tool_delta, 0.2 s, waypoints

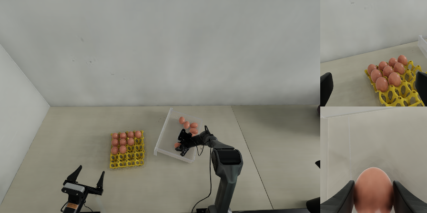R 144 937 437, -56 82 15, 40 11 91, 42. L -287 753 223, 18 12 98, 97 13 -19, 99. Camera 968, 2 78 63, 100 -3 0

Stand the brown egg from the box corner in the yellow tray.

R511498484500501499495 L500500500500500500501
